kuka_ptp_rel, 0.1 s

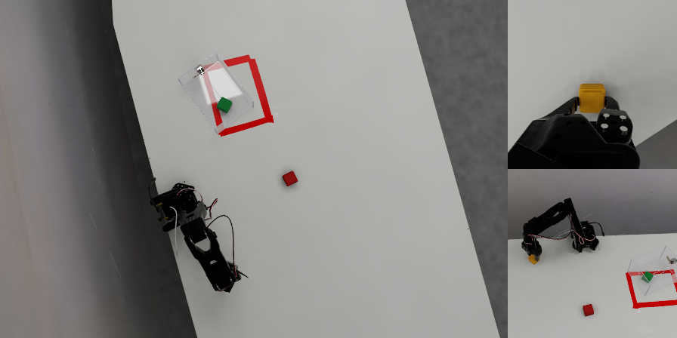R joints 88 16 15 58 -50, 2 -213 23, 0 -1 -100, -77 -64 1, 30. Camera 137 -77 1324, 3 7 -100, 92 -40 0

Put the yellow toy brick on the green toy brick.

PTP_REL {A1 -0.38, A2 -2.57, A3 -1.58, A4 4.81, A5 -0.38}
GRIP(18.7)
